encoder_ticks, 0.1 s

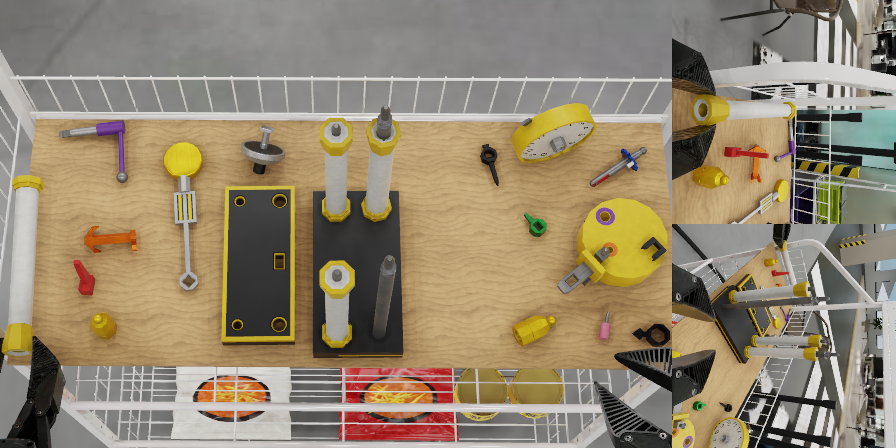R joints 29 -54 -8 -125 -41 17 28, 425 -193 186, 60 72 -34, 77 -64 0, 27. L joints 26 23 2 -116 27 22 12, 477 328 54, 92 5 -39, 6 -100 0, 26. Camera 238 30 1025, 35 0 -94, 1 -100 0
2373,1435,1962,625,1578,2239,2363,27,2344,2314,2075,727,2353,2294,2188,26

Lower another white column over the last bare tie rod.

2373,1435,1962,625,1578,2239,2363,26,2350,2315,2080,712,2355,2300,2191,0
